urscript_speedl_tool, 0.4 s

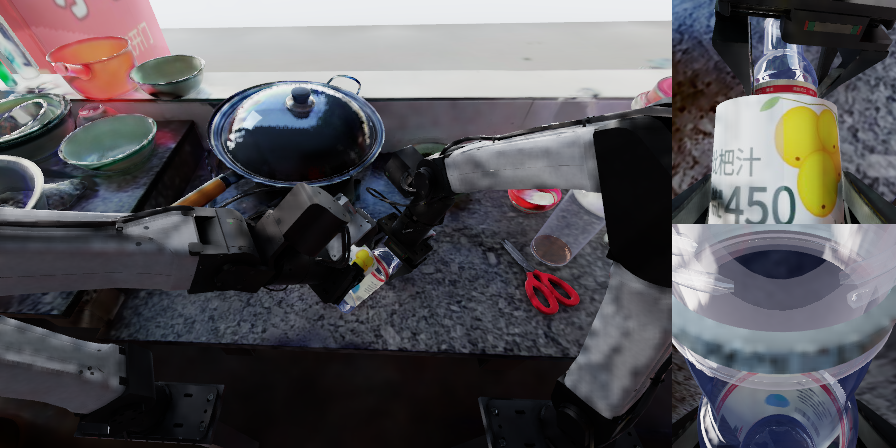R 77 513 340, -42 90 -11, 65 22 -73, 64. L 5 432 284, 49 75 45, 64 3 -76, 60. Camera 566, -2 75 66, 100 3 0

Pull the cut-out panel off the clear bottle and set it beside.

speedl(in_tool([0.004, 0.001, 0.011, -0.04, -0.04, 0.02]), a=5) # right
rq_move(107) # right
speedl(in_tool([-0.086, -0.108, -0.032, -0.01, -0.05, -0.07]), a=5) # left
rq_move(114) # left
